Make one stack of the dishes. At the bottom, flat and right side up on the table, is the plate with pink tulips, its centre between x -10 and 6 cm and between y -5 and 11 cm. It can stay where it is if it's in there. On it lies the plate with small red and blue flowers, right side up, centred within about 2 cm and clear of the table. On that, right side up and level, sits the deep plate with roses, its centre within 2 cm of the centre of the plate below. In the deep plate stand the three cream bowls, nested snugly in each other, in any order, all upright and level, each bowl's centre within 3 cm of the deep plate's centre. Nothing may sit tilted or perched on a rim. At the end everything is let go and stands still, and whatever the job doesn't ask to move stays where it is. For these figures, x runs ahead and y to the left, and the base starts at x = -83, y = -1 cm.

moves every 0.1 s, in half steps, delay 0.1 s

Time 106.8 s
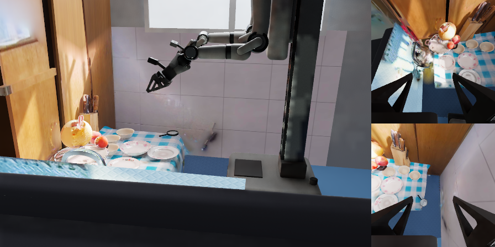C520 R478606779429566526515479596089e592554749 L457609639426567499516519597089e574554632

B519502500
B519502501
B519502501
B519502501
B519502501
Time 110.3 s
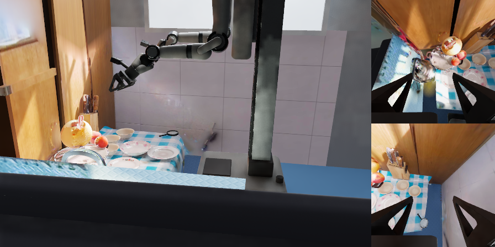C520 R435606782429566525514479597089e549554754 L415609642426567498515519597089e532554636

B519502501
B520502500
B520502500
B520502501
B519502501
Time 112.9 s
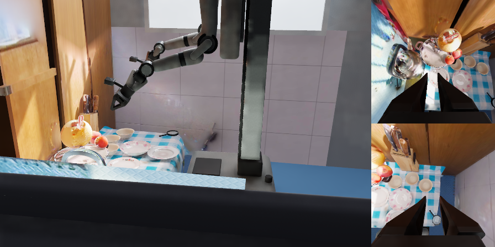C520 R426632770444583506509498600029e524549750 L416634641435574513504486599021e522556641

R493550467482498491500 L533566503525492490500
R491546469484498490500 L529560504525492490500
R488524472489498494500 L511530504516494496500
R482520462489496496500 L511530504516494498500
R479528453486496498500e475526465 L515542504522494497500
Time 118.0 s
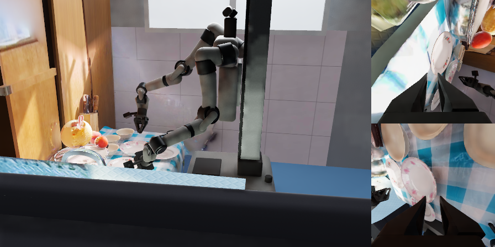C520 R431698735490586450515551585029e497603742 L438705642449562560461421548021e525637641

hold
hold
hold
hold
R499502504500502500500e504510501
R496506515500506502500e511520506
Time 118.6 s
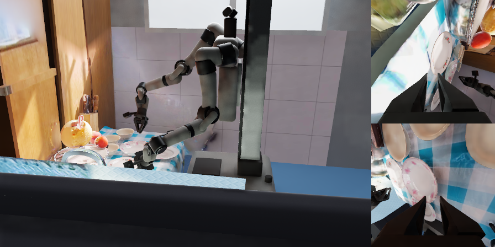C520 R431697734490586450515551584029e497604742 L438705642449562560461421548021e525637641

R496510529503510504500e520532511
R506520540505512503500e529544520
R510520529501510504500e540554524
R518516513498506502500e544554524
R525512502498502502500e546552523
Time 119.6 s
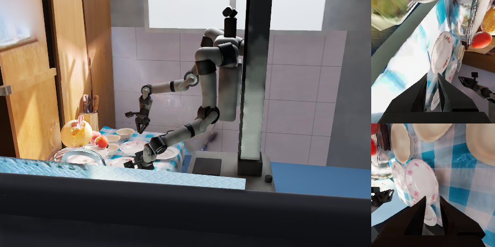C520 R432698734481583448514555582029e509618747 L438706642449562560461421548021e525637641

R507504505
R505504507
R505506507
R505504505
R505502503
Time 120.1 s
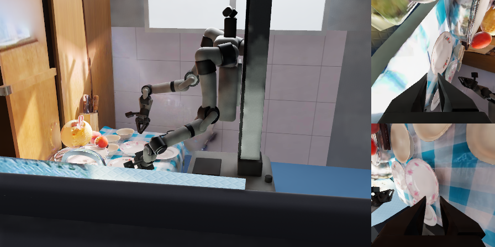C520 R432698734481583448515555582029e510618748 L438706642449561560461421548021e525637641

hold
hold
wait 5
R502506500497504507500 L489510510
R502512498494508513500 L479522519
R507528495491516520500 L472528528
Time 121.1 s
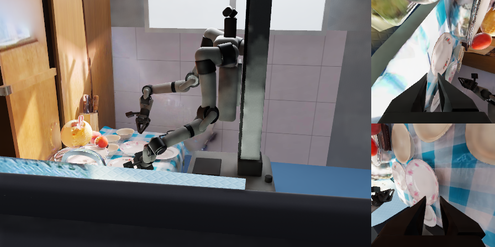C520 R431698733476581447513557581029e513621747 L436708643449561560461421547021e524636641

R511536494489520522500 L470528527
R512528496494514513500 L480514515
R507526491492512515500 L486508512
R493520491490518526500 L484512513
R495512491491512520500 L488508512
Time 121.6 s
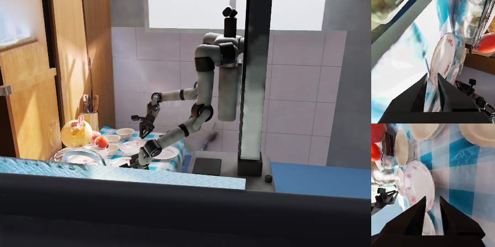C520 R432705733454571447513565575029e525631743 L431713649449561560461421547021e517633641

R508522483493508507500 L492504511
R494516487493506509500 L492506511
R488506488495506509500 L492504511
R493508491 L497500507
R491508491
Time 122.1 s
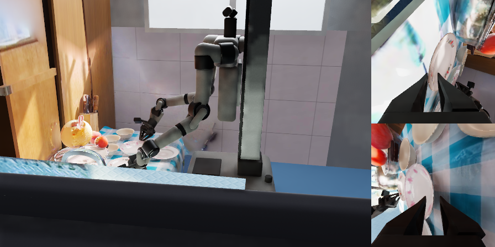C520 R433710730449567446513568572029e528633741 L429714650449561560461421547021e514632641

R488508490
R481502495
R477498495
R481498495
R485494496
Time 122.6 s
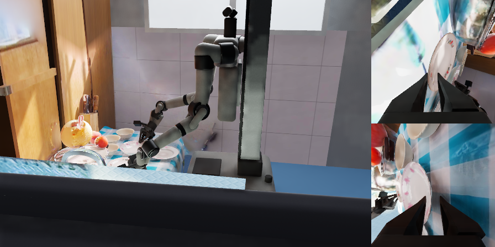C520 R432713728449567447514568572029e526632740 L429714650449561560461421547021e514632641

R488492498
R488490500
R490490500
R490492500
R492494499
R490492500
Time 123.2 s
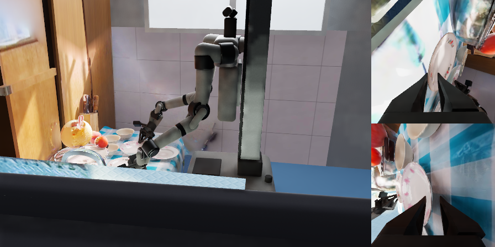C520 R431713728449567446513568572029e525632740 L429714650449561560461421548021e514632641

R494494499
hold
hold
hold
R502500500500500500470 L500500500502500498479
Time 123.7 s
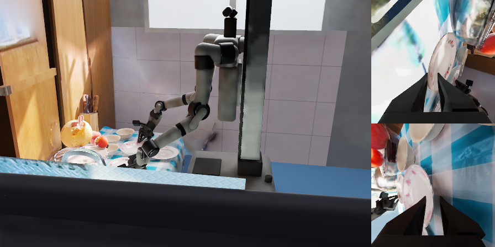C520 R431712728448567446513568572029e525632740 L429714650449561560461421548021e514632641

R500500500500500500470 L500500500502500498479
R500500500500500500483 L500498498500500500490
L502500498500500500495
L502500498500500500495
L502502500500500498495
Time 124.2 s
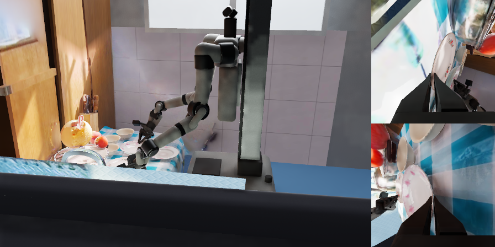C520 R430712728448566446513568572004e525632740 L429713651449561561461421547006e514632641

R501486506 L502496502505500503495
R500472510 L504492501511498508495
R497460535 L505486503518500515495
R492458556 L509488503523500517496
R493470550 L506492499516500512500
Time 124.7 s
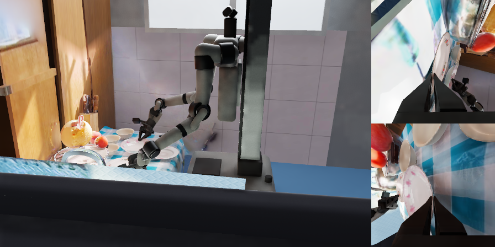C520 R431708733449568447514568572004e525632742 L429711652444549567469413538003e516633640

R488474552 L515482504514498512500
R484474557 L518464511519498517500
R483476551 L518464513520498515500
R486480555 L530470524513508508498
R486482543 L538462537509514509498
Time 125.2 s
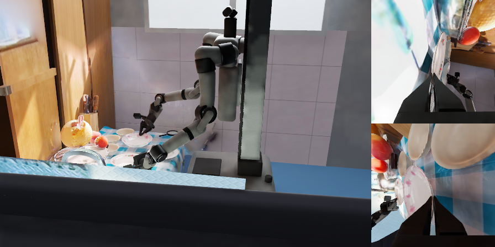C520 R430705747449568447514568572004e523629749 L436706655443537574477407529002e525636638

R487482534 L534464535509514509498
R489484524 L544480538507516503498
R490486512 L553486543504520501498
R490488501 L551482541503520504498
R492488501 L553486543505520503498
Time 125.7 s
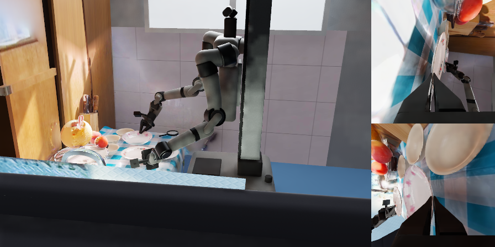C520 R430705751449568447515567572004e522627752 L447704664454534582483406530002e534639638

R490486501 L555490544504520501498
R490486501 L555492544502520502498
R490488501 L553494541502520502498
R492490499 L550494537502520502498
R496494499 L543494532502516502498
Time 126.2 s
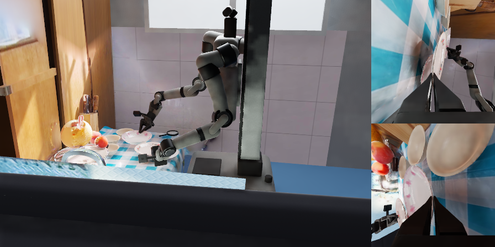C520 R429704751449567447513568572004e521626752 L461704675469534589488406532002e542639636

L530490526502512502498
L517492518502508502498
L514492514502506502498
L512490514503506504498
L513490516505508503498e504496485
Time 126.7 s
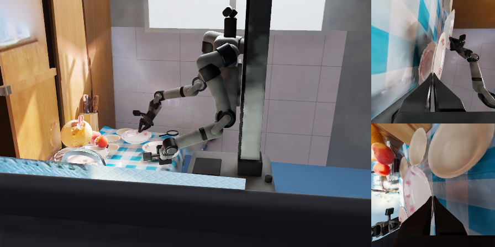C520 R429703751448567447513568572004e521626752 L468704679476534591491406533002e545639634

L512492514504506501498e502494486
L507490509504504501498
L507492509
L508492513502504502498
L506492511
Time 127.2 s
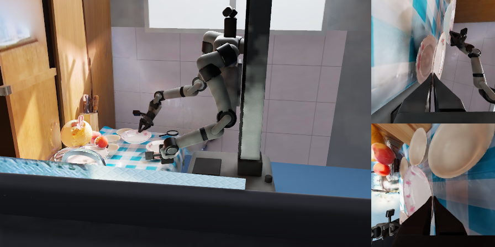C520 R429704751448567447513568572004e521626752 L471704682480533592492406533002e546639632

L501492510
L494490503
L494490503
L494490503
L494490503
L494490503
L496492503
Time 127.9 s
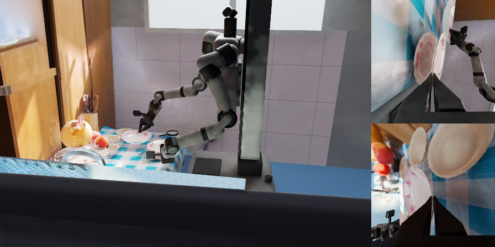C520 R429704751448567446513568572004e521626752 L471704682481533592493406532002e546639632

L496494503
L498496500
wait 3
L500500502494500499498
L502502502485502496498
L504510501483502494498
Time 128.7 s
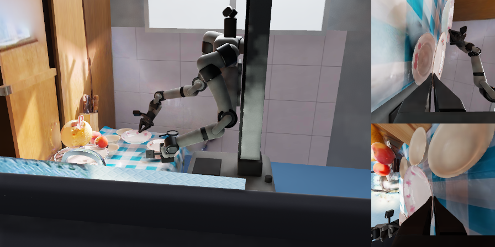C520 R429704751448567447513568572004e521626752 L471703683482537591493407536002e546639633

L504516497487500496498
L503520495491500497498
L503522495494500499498
L503522495
L504520497
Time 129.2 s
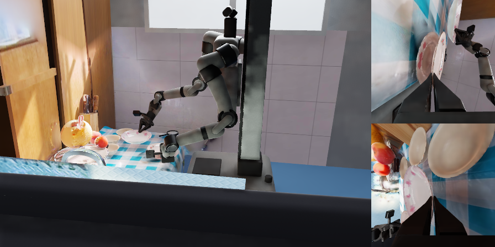C520 R429704751448567447513568572004e521626752 L472707682481542589491409541002e547639634

L502518500
L500512498
L500506498
L502504498
L500504498
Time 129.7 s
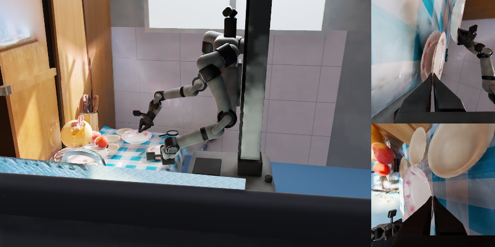C520 R429704751448567447513568572004e521626752 L472708683481541589491409541002e546639634

L500504498
hold
hold
hold
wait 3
L500494502491500497514
